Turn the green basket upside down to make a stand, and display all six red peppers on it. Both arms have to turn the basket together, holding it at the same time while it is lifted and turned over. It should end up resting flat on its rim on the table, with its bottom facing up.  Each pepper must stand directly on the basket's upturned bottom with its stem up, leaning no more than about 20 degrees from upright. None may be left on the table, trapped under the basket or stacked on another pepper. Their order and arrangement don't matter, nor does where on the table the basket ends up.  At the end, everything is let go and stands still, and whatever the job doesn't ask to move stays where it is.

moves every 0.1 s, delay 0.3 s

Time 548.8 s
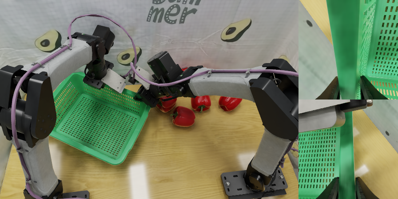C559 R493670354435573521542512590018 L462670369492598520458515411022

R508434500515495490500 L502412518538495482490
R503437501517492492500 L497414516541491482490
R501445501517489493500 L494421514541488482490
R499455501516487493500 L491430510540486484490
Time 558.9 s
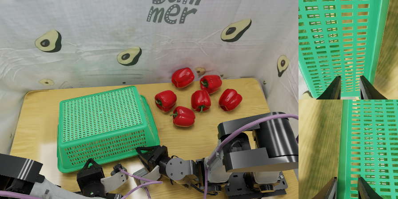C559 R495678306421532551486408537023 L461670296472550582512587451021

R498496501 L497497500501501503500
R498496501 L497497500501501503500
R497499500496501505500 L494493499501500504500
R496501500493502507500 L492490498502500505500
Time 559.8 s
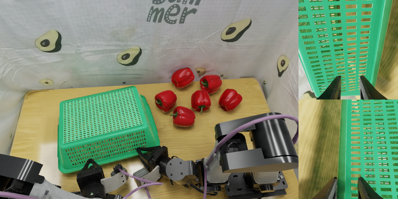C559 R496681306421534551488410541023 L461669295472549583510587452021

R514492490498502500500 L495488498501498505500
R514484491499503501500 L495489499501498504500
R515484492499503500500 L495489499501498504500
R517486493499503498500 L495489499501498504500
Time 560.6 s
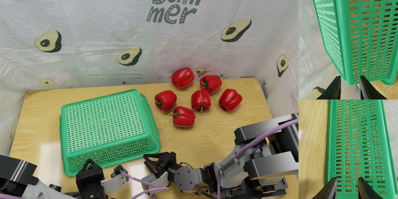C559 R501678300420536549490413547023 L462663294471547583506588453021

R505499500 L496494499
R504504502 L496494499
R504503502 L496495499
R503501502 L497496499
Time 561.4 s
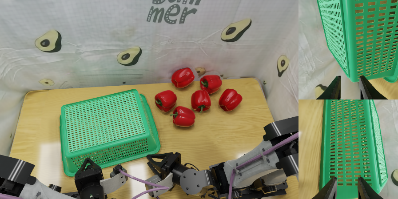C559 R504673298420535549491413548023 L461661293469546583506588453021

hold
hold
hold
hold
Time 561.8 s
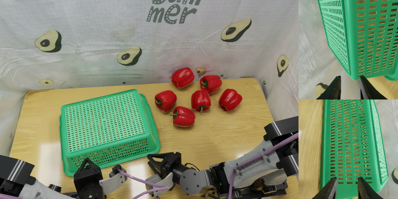C559 R504673299421536550491413548023 L461661293469546583505588453021

R504498500501500498540 L500496499499500499540
R508496501501500495540 L498492497498499499540
R517500509503502485540 L499490499494496499540
R525508516505504473528 L499489501491493500530
R533514524506507463518 L499489507488490502520
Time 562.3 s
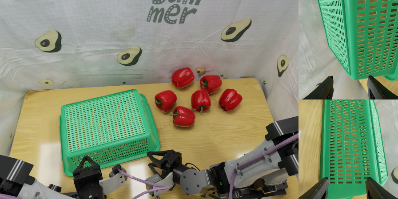C559 R504672299421536550491413548052 L461660293469547583506588453050

R539516530506508457505 L497489511487489505506
R548513531503508455500 L495489515485488506500
R554508530500509456500 L494489517484488505500
R558499525495509459500 L492488519481485501500
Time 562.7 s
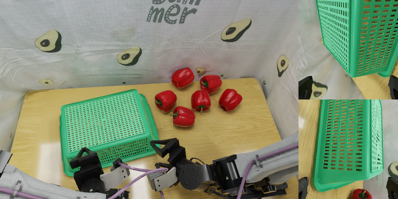C559 R509669303430546555480414547089 L462657294465556575518582446089

R560494521490510462500 L492488520479483497500
R557492517484513469500 L490488523478479490500
R553491513479515475500 L490488524478476484500
R542494509475518483500 L490488526481475477500
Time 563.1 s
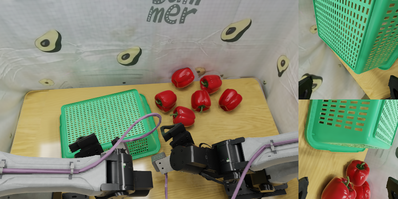C559 R521666314457565563459424550089 L461653300453568557532573439089

R531497506472519489500 L492488527485476473500
R521503504471520493500 L492486531491478468500
R514506504470520496500 L494483535496479465500
R508507504469519497500 L490478541504481464500
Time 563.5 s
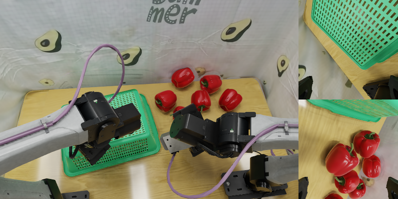C559 R533660323481580557459441569089 L454647309453584526565553445089

R504507506468518499500 L487473546511483464500
R500509508468516500500 L477468548518486467500
R499510509468514500500 L471463551524488469500
R496514513471511502500 L460458547529489477500
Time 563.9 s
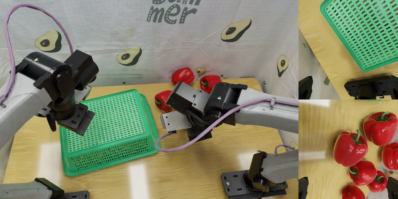C559 R537660329496592538477462590089 L445640318476597511592526471089

R495518517473510503500 L453455544531490483500
R499522512479506502500 L458460538526493492500
R502523505485503500500 L465466534520496497500
R502516496490499500500 L482477529514501500500
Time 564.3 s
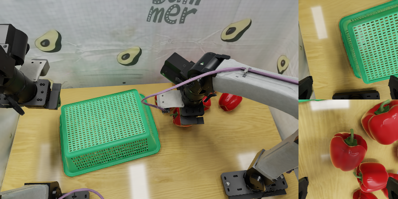C559 R536663338500599515496485599089 L430630327497597525600503501089

R499508494493498500500 L491488525510504501500
R499506494494497500500 L495494521507504501500
R500506493494497500500 L496495520507504501500
R500506493494497500500 L495494519507503502500
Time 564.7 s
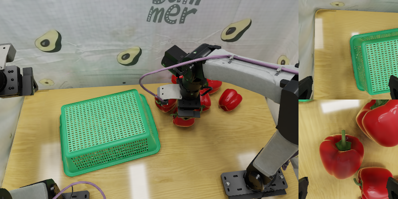C559 R536668342500600505503495600089 L419621331499592538599497511089

R501506493494497500500 L495494519508503502500
R501506494494498499500 L495493517508502502500
R501504495495498499500 L496494515507501501500
R502501496497499499500 L497496511505501501500
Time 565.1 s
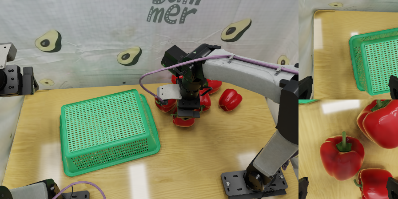C559 R536668342500600504502496600089 L419622332500592538600497509089

R502498498 L498497507
R501497500 L499498503
R500497501
R500497502
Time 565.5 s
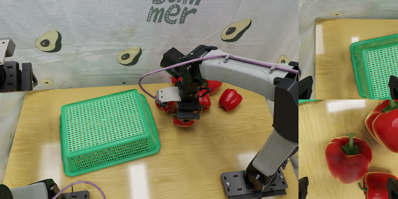C559 R536670340501600499500501600089 L418620335499590543600497507089

R499497502
R499497502
R499498501
hold
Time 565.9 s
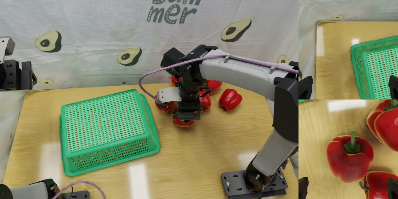C559 R536670340501600499500501600089 L418620336499589545600498507089

hold
R496508506503498502500
R492518511505496503500
R492532510505496503500
R496545505503497501500
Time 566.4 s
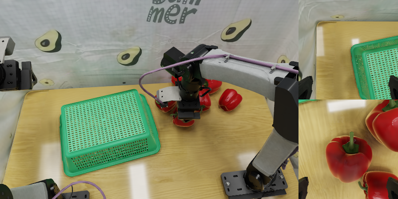C559 R536670340501600499500501600089 L418620336499589545600498507089

R500547501500499499500
R502542500499499498500
R502531499499499498500
R504524497499499498500
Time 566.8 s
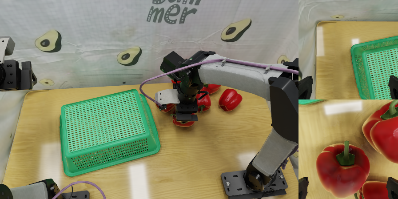C559 R534677341498600502498498600089 L418620336499589545600498507089

R504518496
R504515496
R504513497
R504512496
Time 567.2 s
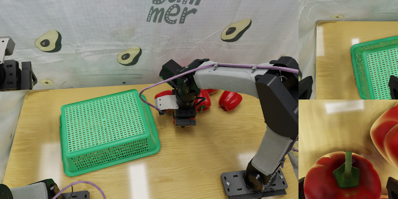C559 R535684341499600501497499600089 L418620336499590544600498507089

R505512496498499497500
R504510496498500498500
R502506499
R501502500
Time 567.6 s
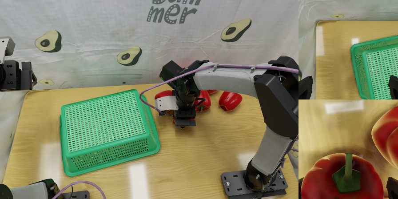C559 R535686341499600501497499600089 L418620336499590544600498507089

hold
hold
hold
hold
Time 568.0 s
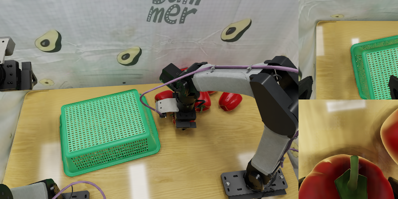C559 R536688340500600500497500600089 L418620336499590544600498507089

R501500499500500499495
R501500499500500499495
R501501499500500500493
R500501499500500500493
R501490498499500499493
R500478497498501499493
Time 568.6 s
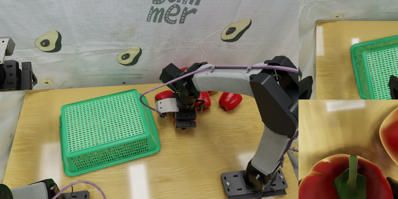C559 R536688340501600500497500600084 L418620336499590544600498507089

R494455492497504498493
R486434489496507497493
R472422483497512499493
R464420476497515501493
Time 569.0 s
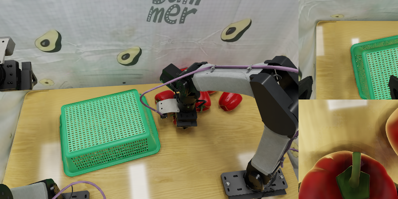C559 R537686339503600498497502600074 L418620336499590544600498507089

R452428472498516507493
R442436473499517513495
R424450478501515523495
R410461484501514531506
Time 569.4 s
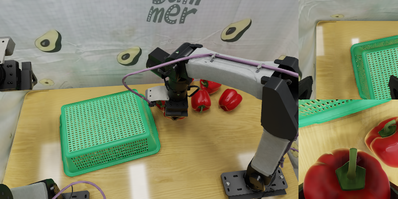C559 R525665338500600499504501600070 L418620336499590544600498507089

R401472490502510538500
R394475496503508544500
R392473497504504548500
R394472495505500549500
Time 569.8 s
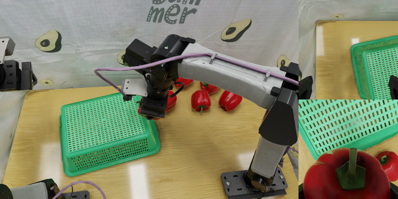C559 R503650331480598503514500599069 L418620336499590544600498507089

R397469488506496549500
R399465483508493549500
R406467474509491547500
R413469468509490544500
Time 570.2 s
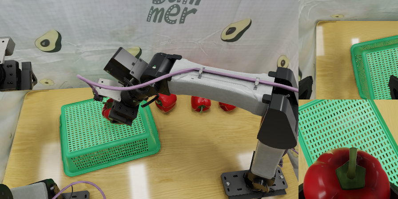C559 R476649327446584506515503599069 L418620336499590544600498507089

R433484470507491535500
R451496475505493527500
R472504486502496518500
R483507493501498512500
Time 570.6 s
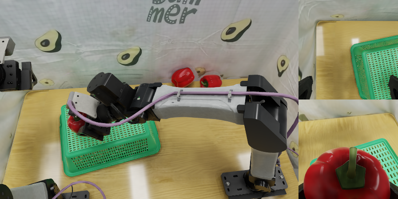C559 R452650317421561504505501600069 L418620336499590544600498507089

R488501496500499509500
R492502496499499506500
R494502495499499504500
R495502495499499503500
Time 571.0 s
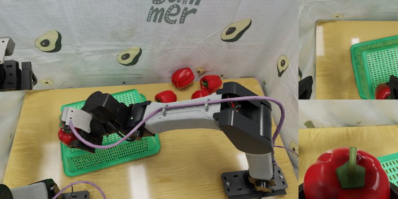C559 R446657312415552501501499600069 L418620336499590544600498507089

R495502495498499503500
R495502495498499503500
R495502495498499503500
R495502495
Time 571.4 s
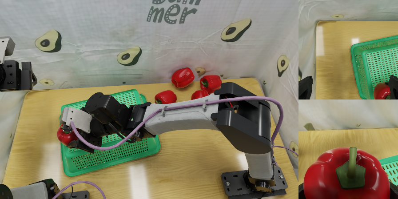C559 R445657313413550501501498600069 L418620336499590544600498507089

R496502495
R498502496
R499502496
R500502496
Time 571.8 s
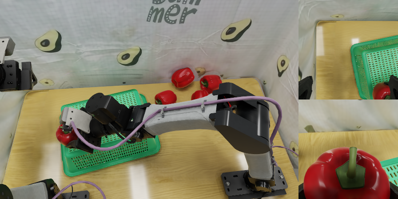C559 R444657312412548501500499600069 L418620336499590544600498507089

R500502497
R501502497
R501502498
R501502498
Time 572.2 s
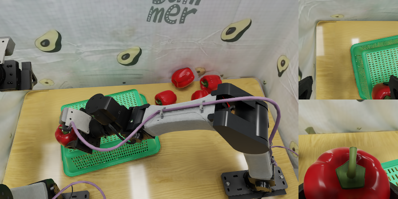C559 R444657312412547501501499600069 L418620336499590544600498507089

R501502498
R501502498
R501502499
R501502499
R501502500
R501502500
R501502500
R501502500
R501502500
R501502500
R501501500500500499521
R501500500500500499521
R499495501501501500513
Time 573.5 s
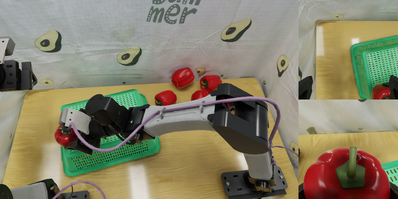C559 R443657311412547500500500600069 L418620336499590544600498507089

R496484505502502504500
R496476508503502506500
R497472509503502507500
R507467508503501503500
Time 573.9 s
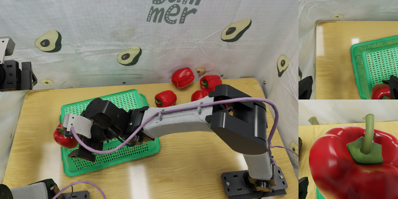C559 R446663309415553497498503600089 L418620336499590544600498507089

R517463506504500500500
R537464502504495489500
R552465499505490481500
R559469500507486475500
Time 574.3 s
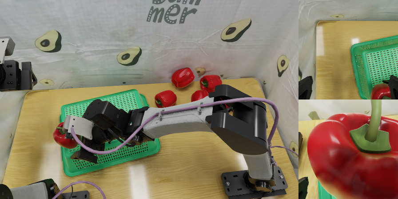C559 R448665308418558496498504600089 L418620336499590544600498507089

R560472503508483474500
R564472510510481474500
R569472515512479475500
R568469533518479480500
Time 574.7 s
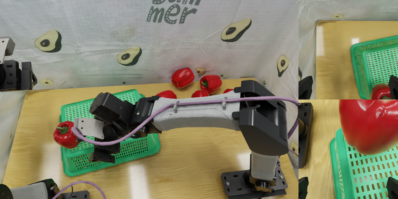C559 R463662305436576489490505599089 L418620336499590544600498507089

R564466548523480485500
R557469564529482490500
R551471573532483494500
R548477575531482495500
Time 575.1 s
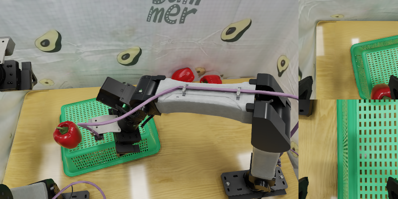C559 R482661310463592486473504596089 L418620336499590544600498507089

R548482573530481494500
R551492566523478493500
R552498560518476493500
R551506555510475496500
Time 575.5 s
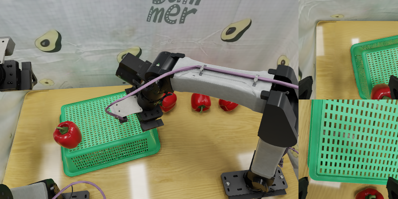C559 R498658330474597502460487591089 L418620336499590544600498507089

R549512551504475499500
R534517539501483501500
R521523527500491501500
R506514514502494502500
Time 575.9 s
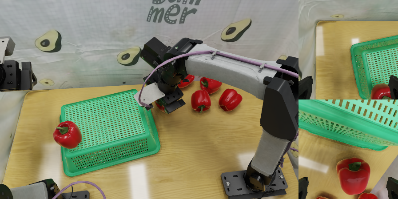C559 R516663347482598506443485581089 L418620336499590544600498507089

R498501511504495504500
R496491513506497505500
R496489513506498504500
R497490512506498503500
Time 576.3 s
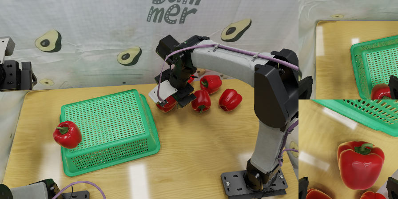C559 R524672353485599500437491577089 L418620336499590544600498507089

R498490512506499503500
R498490511505499503500
R499490509504499502500
R500491507503500502500
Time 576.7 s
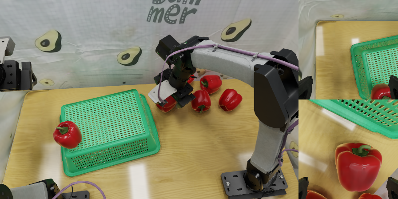C559 R524672353483599500436489576089 L418620336499590544600498507089

R499491506503500502500
R498492504
R498493502
R499495501
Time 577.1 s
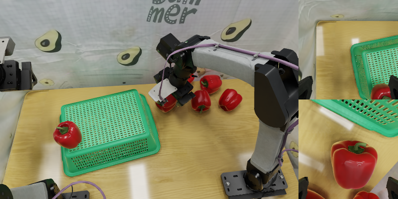C559 R523672355482598502436487575089 L418620336499590544600498507089

hold
hold
hold
hold
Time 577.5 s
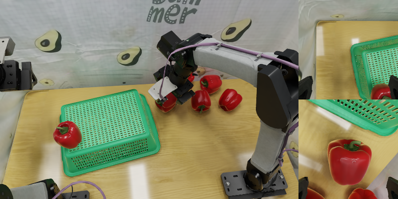C559 R523670356481598504436484575089 L418620336499590544600498507089

R496510506501502501500
R491518513503504502500
R489533513503503502500
R491549509
R497556501497502497500
R500553497495502496500
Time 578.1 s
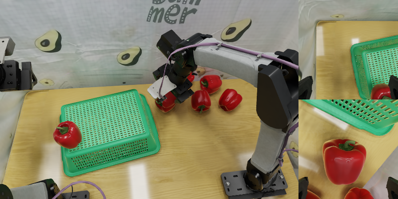C559 R521669358478597508437480575089 L418620336499590544600498507089

R501540496496502496500
R502532495496502496500
R503525493496502496500
R504522492496501496500
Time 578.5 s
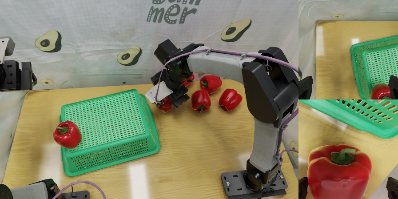C559 R520681360478597507437481575089 L418620336499590544600498507089

R504520492496501496500
R504520492496501496500
R504520492496501496500
R504520491496501496500
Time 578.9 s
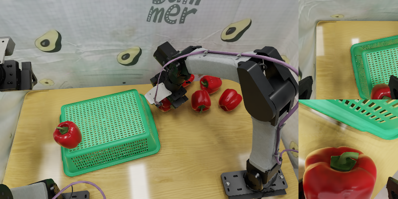C559 R520683360478597507438481576089 L418620336499590544600498507089

R504517492496501497500
R503509495498501498500
R501502499
hold
hold
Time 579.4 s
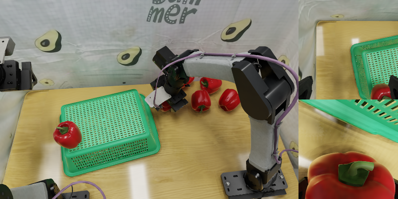C559 R520688359481598504438484577089 L418620336499590544600498507089

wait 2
R500500499500500500495
R500500499500500500495
R500500500500500500493
R499500501500500500493
